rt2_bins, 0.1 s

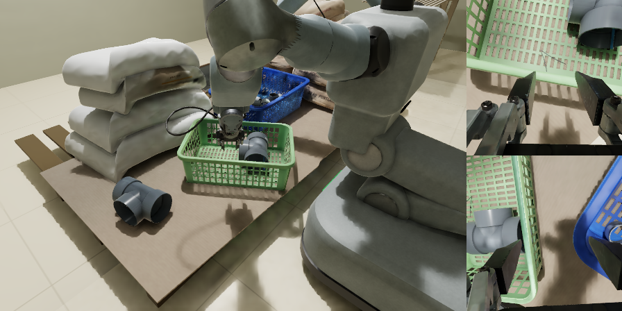R 531 -136 258, -1 28 -96, 52 -82 -24, 71. L 344 240 204, 36 -37 -86, -71 -70 1, 40. Camera -207 848 756, 54 -61 -58, -75 -66 0

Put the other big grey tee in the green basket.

0 128 128 128 128 128 128 76 131 136 128 128 127 135 152
